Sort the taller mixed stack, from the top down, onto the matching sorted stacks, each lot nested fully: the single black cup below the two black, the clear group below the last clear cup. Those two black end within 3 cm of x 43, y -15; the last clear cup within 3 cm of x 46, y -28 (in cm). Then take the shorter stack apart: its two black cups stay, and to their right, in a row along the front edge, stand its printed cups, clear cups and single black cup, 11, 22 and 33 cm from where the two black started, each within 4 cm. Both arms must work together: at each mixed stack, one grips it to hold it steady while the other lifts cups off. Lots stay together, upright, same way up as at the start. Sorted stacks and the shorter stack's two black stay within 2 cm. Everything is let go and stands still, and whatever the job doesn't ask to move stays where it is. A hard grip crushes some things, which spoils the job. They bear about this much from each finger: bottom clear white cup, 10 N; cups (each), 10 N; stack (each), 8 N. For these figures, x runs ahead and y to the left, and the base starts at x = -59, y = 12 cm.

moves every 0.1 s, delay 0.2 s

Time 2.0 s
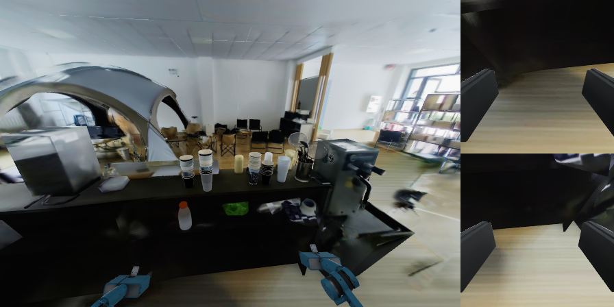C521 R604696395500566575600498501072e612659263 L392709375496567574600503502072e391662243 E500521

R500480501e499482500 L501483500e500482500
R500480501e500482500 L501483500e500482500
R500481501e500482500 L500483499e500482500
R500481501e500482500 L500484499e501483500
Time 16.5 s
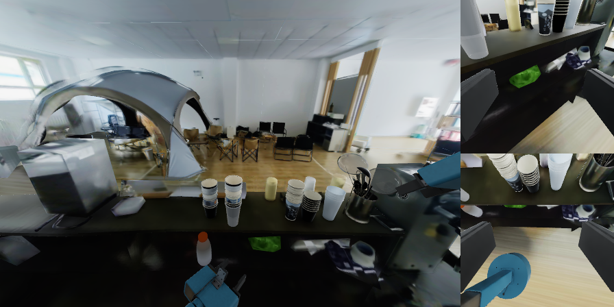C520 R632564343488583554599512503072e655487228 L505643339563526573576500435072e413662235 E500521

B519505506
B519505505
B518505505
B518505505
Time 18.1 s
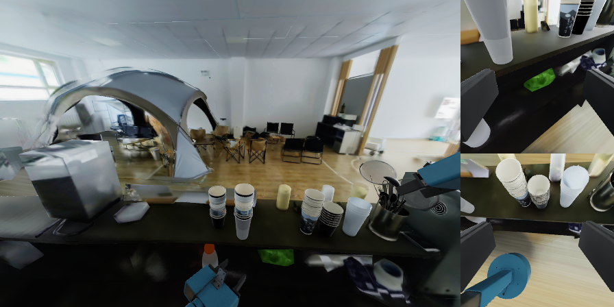C521 R634566341487583554599512504072e658490226 L507645336562526574577500436072e416664231 E500521

B519506505
B519505506
B518505506
B518505505
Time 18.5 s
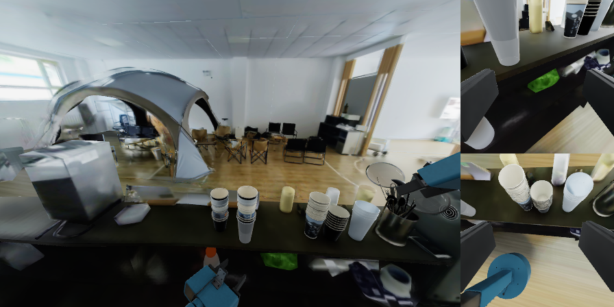C521 R631565342488583554599512503072e653489227 L504644339563526573576500435072e411663236 E500521

B518505505
B518505506
B519505506
B519505506
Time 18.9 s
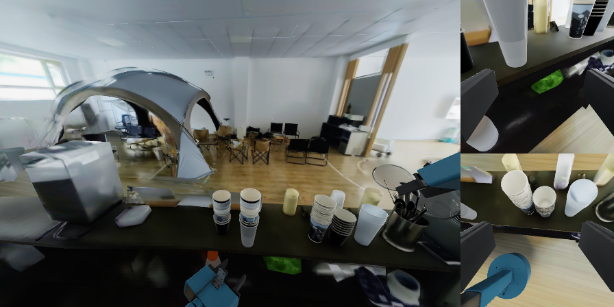C521 R633566342488583554599512502072e655489227 L506645339563526573576500434072e413664236 E500521

B519505505
B519506505
B518506505
B518506506
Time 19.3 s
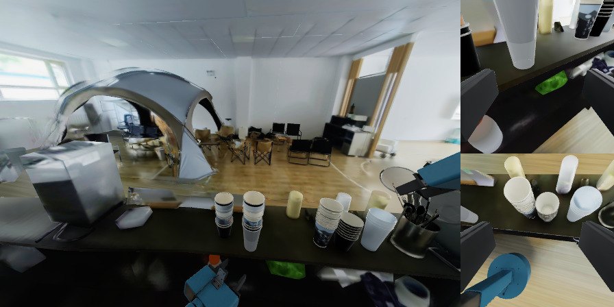C521 R631566340488583554599512503072e653489226 L504645337563526573576500435072e412663233 E500521

B518505506
B518505506
B519505505
B519505505
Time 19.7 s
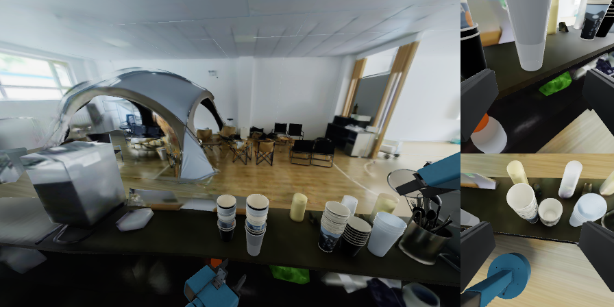C521 R634571341488583554599512503072e657495226 L508650338563526573576500435072e415669234 E500521

B519505505
B514504504
B509503503
hold
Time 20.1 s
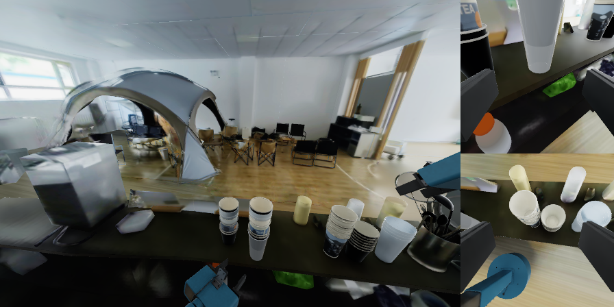C521 R632564343488583554599512503072e655487228 L506643339563526574576500435072e413662235 E500521

hold
hold
hold
E385596
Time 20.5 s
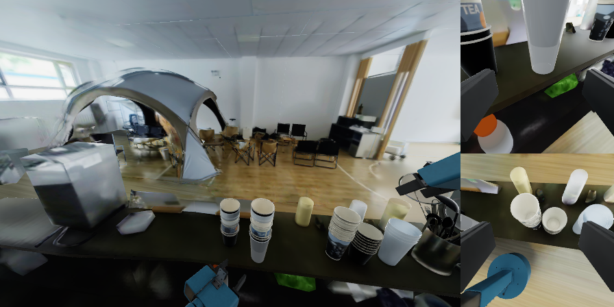C520 R629566341488583554599512503072e651490226 L503646337563526573576500435072e410664234 E498523

E385596
E428553
E482511
hold
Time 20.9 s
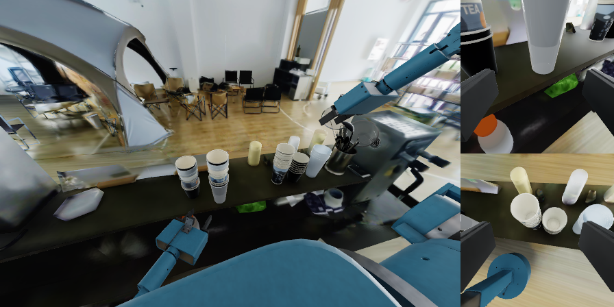C538 R590562378471583547593512536072e650486277 L472641332535526590593500464072e419660204 E480538

hold
R500500500500500500477 L504502506
R500500500500500500477 L508504512
R500500500500500500488 L512507521
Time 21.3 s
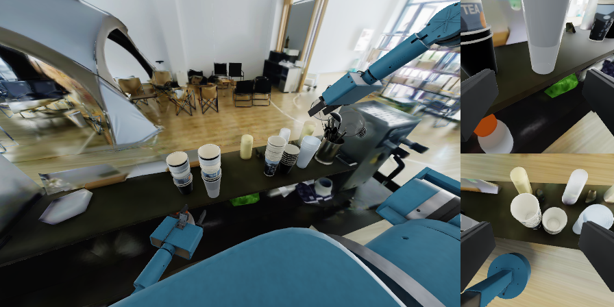C540 R585563379468583546591512540067e650487281 L470643328530526592595500468072e424661197 E477540

L516509528500499501500
L513507523
L509504517
L504501509
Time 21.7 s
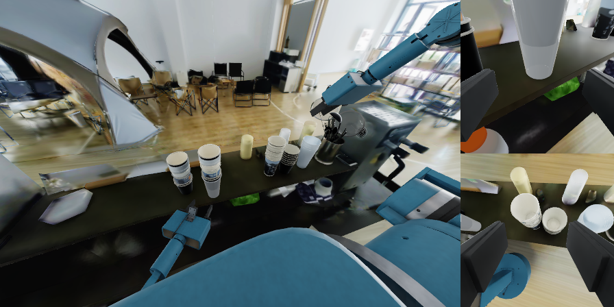C540 R585563379468583546591512540051e650487281 L476646336530526592595501469072e428660203 E477540

L501500502
hold
hold
R493500500500499500479 L502503507
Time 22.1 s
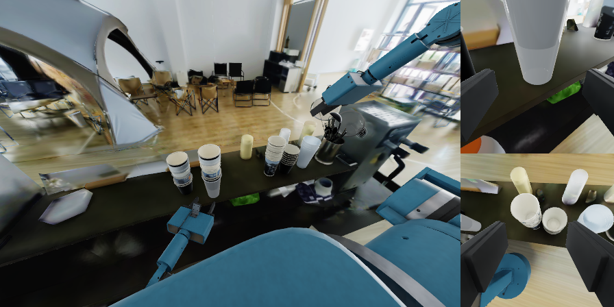C540 R585563378468583546591512540050e650487281 L478647340530526592595501469072e431659206 E477540

R486501499499499499479 L504506514
R474504498498499498491 L505508522
R465505497498498497500 L506511528
R454507496498496496500 L506509527500499499500
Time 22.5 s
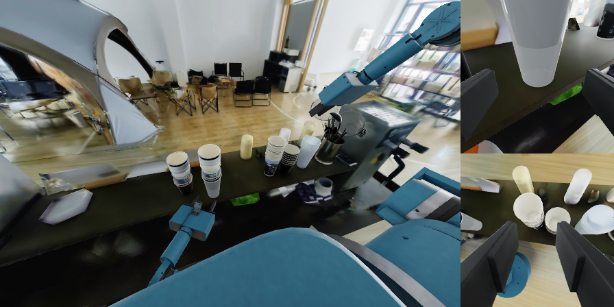C540 R581564378469584545590512541032e646484283 L479649344530526592595501469072e431659209 E477540

R446508496497496496500 L506507524e497496522
R443509495497496496500 L506506522e492496523
R443509495497496496500 L506504521
R441509495497496496500 L506504518
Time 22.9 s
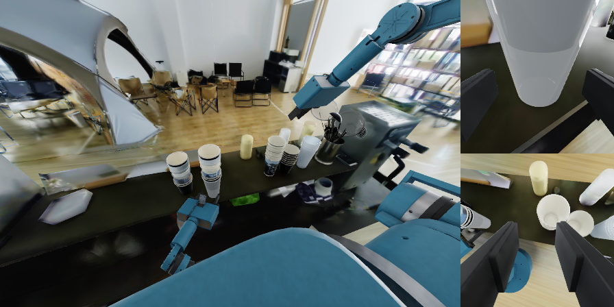C540 R560567377471587540589509545031e629477291 L482653354529526592595499470072e433657217 E477540

R442509496497496496500 L505504516
R441509496497496495500 L502502509500500500487e490498513
R441509495497496495500 L500499502500500500487e484500509
R441509495497495496500 L500499500501501501494
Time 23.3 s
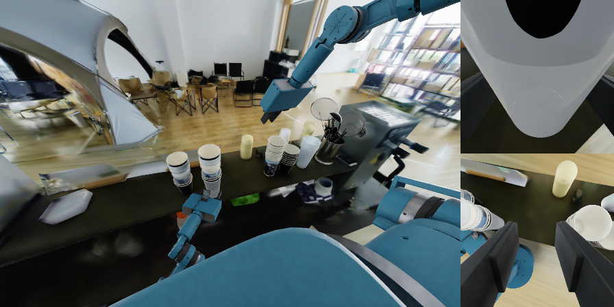C540 R535570375473590535587506550031e606472300 L484655362529526592595499470069e434655224 E477540

R442509495497495496500
R449510494497497496500
R457511495498497497500
R465517492499498498500 Le490500506
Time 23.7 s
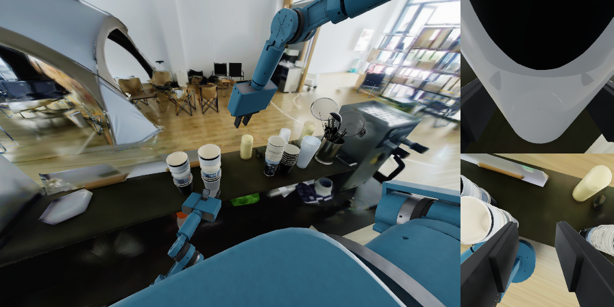C540 R510573373477593529584504555031e583473306 L484655362529526592595500470062e430655226 E477540

R474522488 Le488500506
R483518490
R490514493
R495507496
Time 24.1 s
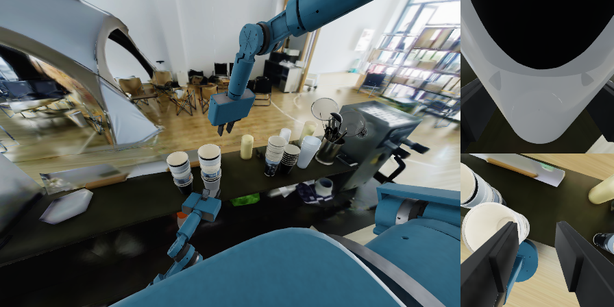C540 R497580370479594527583503556031e569477309 L483655362530525592595500470062e428655227 E477540

R499502498
hold
hold
hold
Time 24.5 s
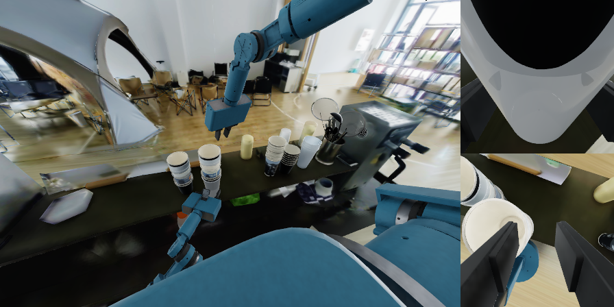C540 R495583368479594527583502556031e566477309 L484655362530525592595500470062e427655227 E477540

hold
R498506499
R496513497
R495521495
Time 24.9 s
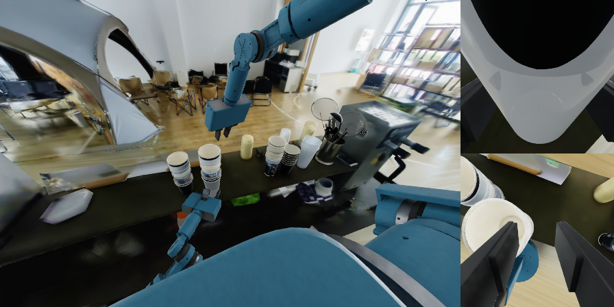C540 R495583368479594527583503556031e566478309 L484655362530525592595500470062e427655227 E477540

R494524495
R495520495
R497516497
R498508499500500500475
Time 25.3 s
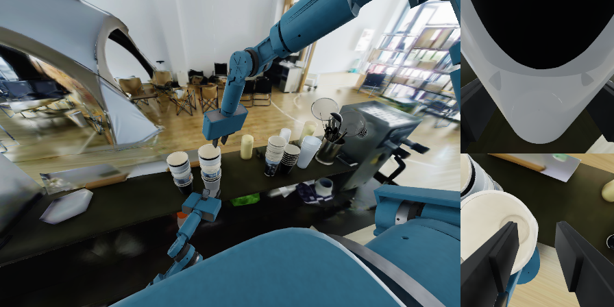C540 R492592367478594527583503556031e562479310 L484655362530525592595500470062e427655227 E477540

R500503499500500500475
R500500500500500500487
hold
hold
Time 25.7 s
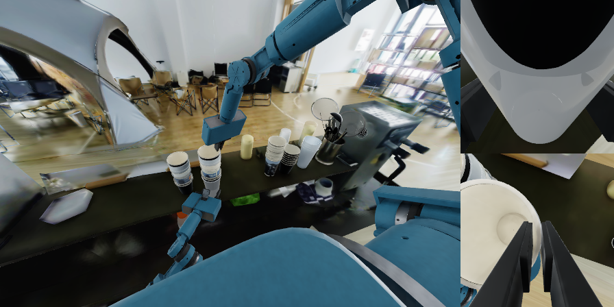C540 R491595366478594527583503556006e560481311 L484655362529525592595500470062e427655227 E477540

hold
hold
R500500500500500500507
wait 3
R500495501
R499490502
R498487501
R499485501
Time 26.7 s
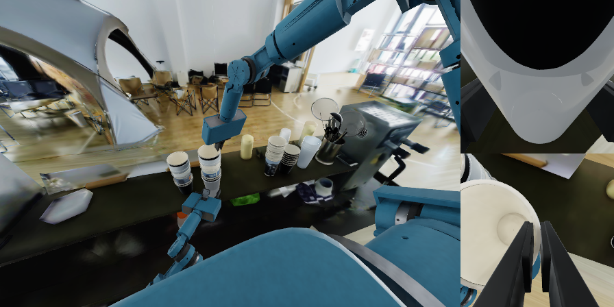C540 R491594366479594527583503556005e561480311 L484655362529525592595500470062e427655227 E477540

R499474501
R499465501
R499463501
R499461501
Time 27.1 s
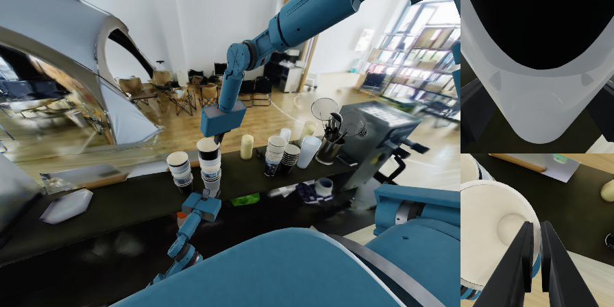C540 R491585366479594527583503556005e563478309 L484655362529525592595500470062e427655227 E477540

R499470501
R499481500
R500490500
R500497500
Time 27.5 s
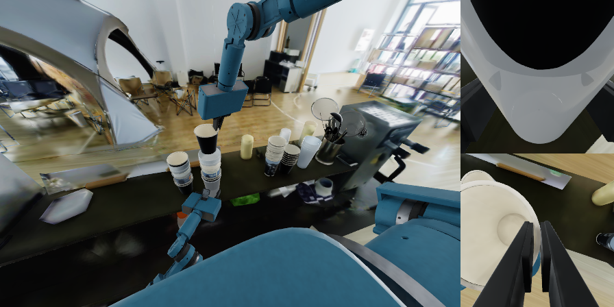C540 R491572367479594527583503556005e566476304 L484655362529525592595500470062e427655227 E477540

hold
hold
R507500503
R515500506
R529500511500502500500
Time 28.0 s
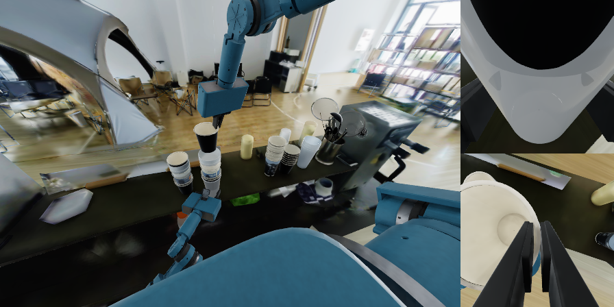C540 R491570367479594527583503556005e567475304 L484655362529525592595500470062e427655227 E477540

R540500515500504500500
R548500517499504500500
R554502519499504500500
R553504520500504500500
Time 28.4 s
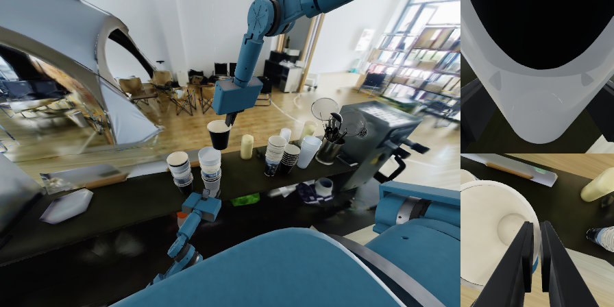C540 R505571372480594527585503553005e576474306 L484655362529525592595500470062e427655227 E477540

R553505519500504500500
R555506519500504501500
R554506519500504501500
R553506519500504500500
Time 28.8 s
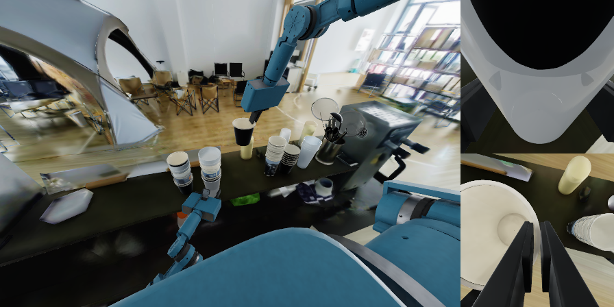C540 R528573380482594528588503548005e592474308 L484655362529525592595500470062e427655227 E477540

R554506520500504500500
R555505520499505501500
R555506520499505501500
R553506519500504500500
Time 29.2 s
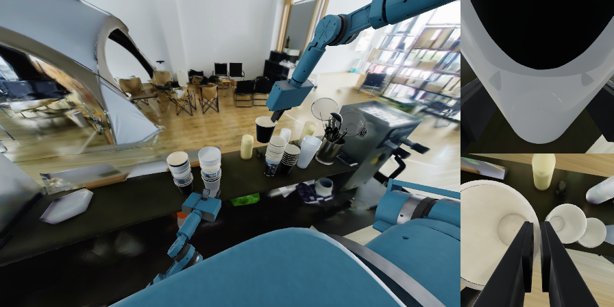C540 R552575388483594529590503543005e607476310 L484655362529525592595500470062e427655227 E477540

R555506519500504500500
R555506520500504500500
R554507520500504500500
R545513516500504501500
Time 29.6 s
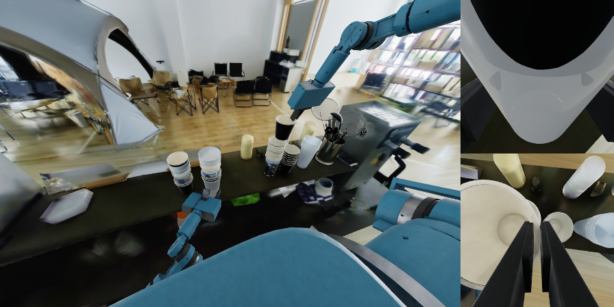C540 R575578397485594530593503538005e622481312 L484655362530525592595500470062e427655227 E477540

R535518512500503501500
R523527508
R510534503
R504538500
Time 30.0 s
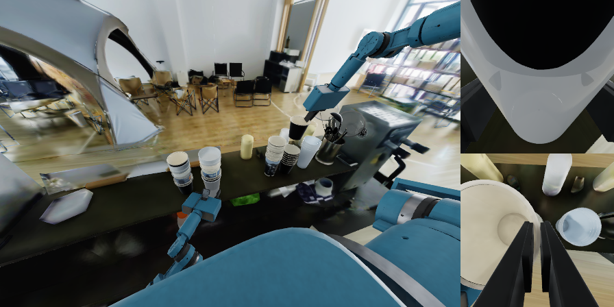C540 R593584403486594531594503533005e632487314 L484655362530525592595500470062e427655227 E477540

R501538499
R500538498
R500537498
R499535498
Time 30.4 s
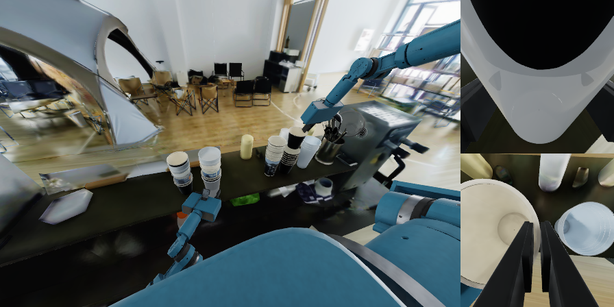C540 R595600404486594532594503534005e634492320 L484655362529525592595500470062e427655227 E477540

R499534499
R500525499
R500519498
R499515499
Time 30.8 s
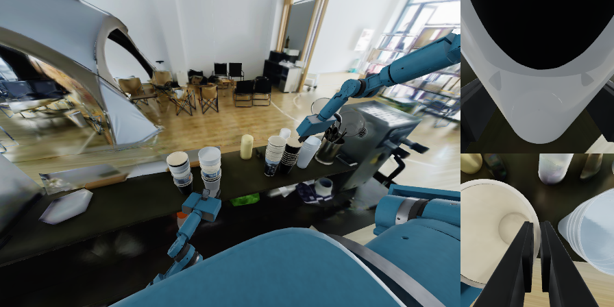C540 R595614404486594531594503534005e633496326 L484655362529525592595500470062e427655227 E477540

R499513499
R500507499
hold
hold
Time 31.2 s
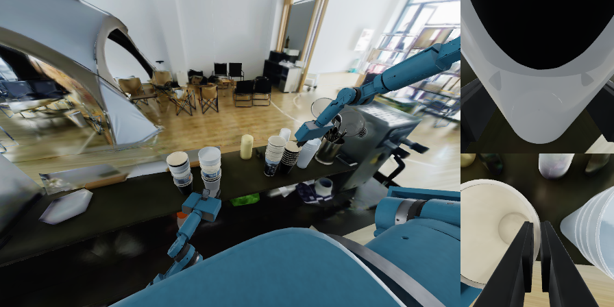C540 R594620404486594531594503534005e633499329 L484655362529525592595500470062e427655227 E477540

hold
R500500500500500500519
R500500500500500500518
R500500500500500500509
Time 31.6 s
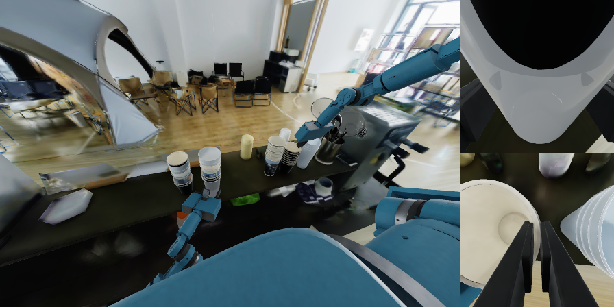C540 R595620403486594531594503533010e633499330 L484655362529525592595500470062e427655227 E477540

hold
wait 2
R500495500
R500490500
R499484501
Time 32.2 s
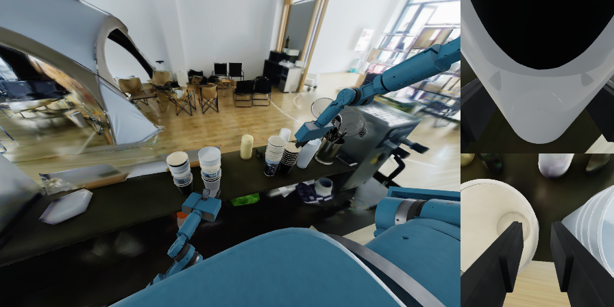C540 R595620403486594531594503533023e633499329 L484655362529525592595500470062e427655227 E477540

R500479501
R500482501
R500487501
R500494500
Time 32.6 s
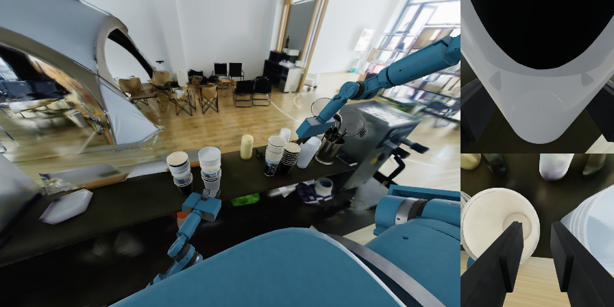C540 R594614403486594531594503534023e633497327 L484655362529525592595500470062e427655227 E477540

hold
hold
hold
R497493499500500500506
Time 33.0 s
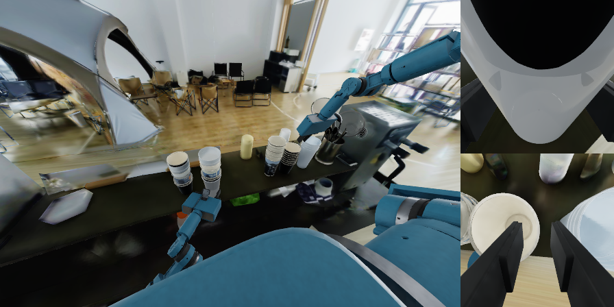C540 R594612403486594531594503534023e633495325 L484655362529525592595500470062e427655227 E477540

R495486498500500500506
R481481495500499500500
R469478491500498500500
R457476486500496500500
R449476483500496500500
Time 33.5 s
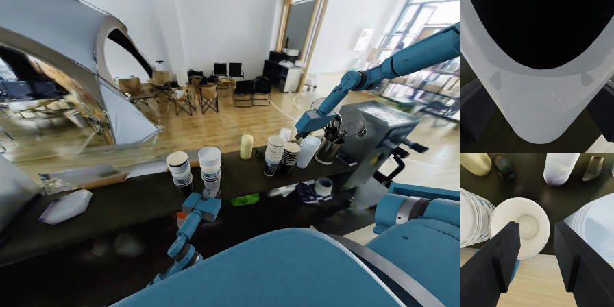C540 R589606402486594531594503534029e629492323 L484655362529525592595500470062e427655227 E477540

R444479482501495499500
R443482481501495499500
R443484480500495500500
R443485481500495500500
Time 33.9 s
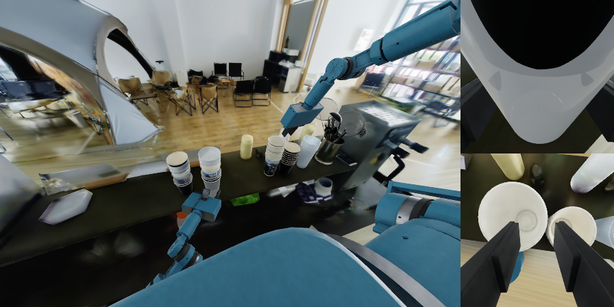C540 R567596395484594530592503540029e616484320 L484655362529525592595500470062e427655227 E477540

R443485481500495499500
R443485481500495499500
R442485481500495500500
R442485481500495500500
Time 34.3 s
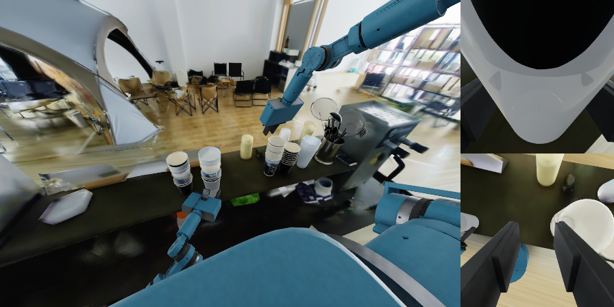C540 R542589386482594529589503546029e600479317 L484655362529525592595500470062e427655227 E477540

R444485481501495500500
R443485480501495500500
R447487482500495499500
R453490484500496499500
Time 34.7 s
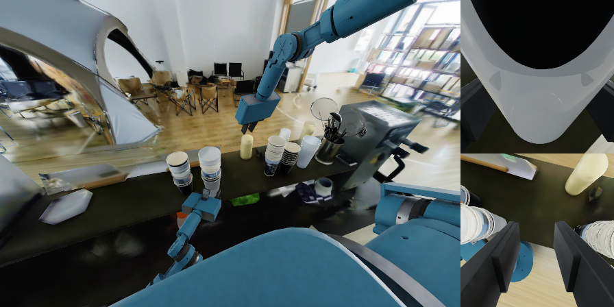C540 R517583378480594528585503552029e584476313 L484655362529525592595500470062e427655227 E477540

R460503484
R469514485
R480516487
R488513491
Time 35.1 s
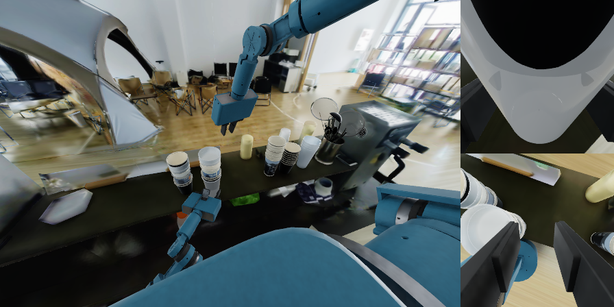C540 R499581372479594527583503555029e570477310 L484655362529525592595500470062e427655227 E477540

R494507496
R498502498
hold
hold
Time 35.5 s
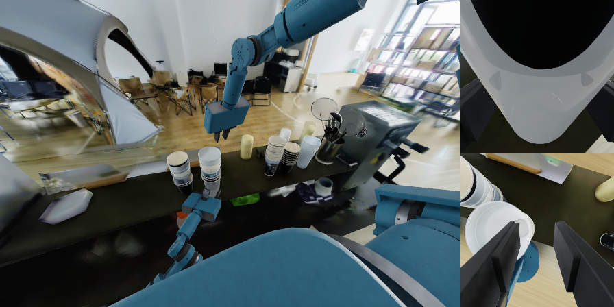C540 R494586369479594527583502556029e565478310 L484655362529525592595500470062e427655227 E477540

hold
R499506499
R498512498
R498520496500499500500
R497525496
R497524496
